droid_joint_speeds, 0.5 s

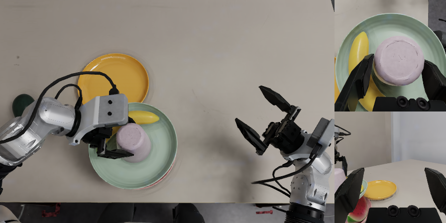R joints -5 -41 -12 9 61 -1 69, 294 -192 218, 54 77 35, 82 -57 -2, 81. L joints -51 63 -28 -30 -47 61 -56, 233 41 160, 2 -70 -71, -100 -5 1, 61. Camera 89 -42 685, 37 2 -93, 6 -100 0

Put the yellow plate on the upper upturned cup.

[0.00, 0.00, 0.00, 0.00, 0.00, 0.00, 0.00, 0.00, 0.01, 0.01, 0.01, -0.02, 0.00, -0.01, 0.01, 0.13]
